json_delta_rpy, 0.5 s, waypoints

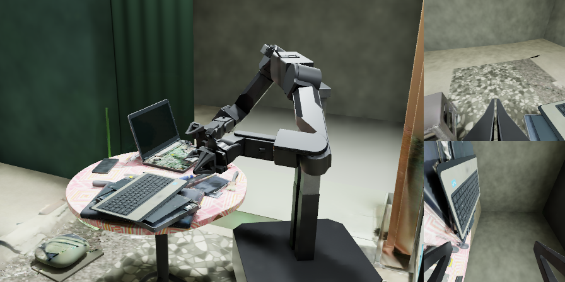R 434 120 172, 70 71 -5, 3 5 100, 99. L 434 549 245, 71 68 -18, 69 -72 1, 2. Camera 524 1844 819, -10 -93 -34, -99 11 0

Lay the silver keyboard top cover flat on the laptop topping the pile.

{"right": {"position": {"x": -6.4, "y": 0.8, "z": 2.5}, "rotation": {"roll": 0.4, "pitch": -0.3, "yaw": 0.8}, "grip": 1.00}, "left": {"position": {"x": 0.0, "y": -0.1, "z": 0.1}, "rotation": {"roll": -0.1, "pitch": 0.0, "yaw": -0.1}, "grip": 0.03}}
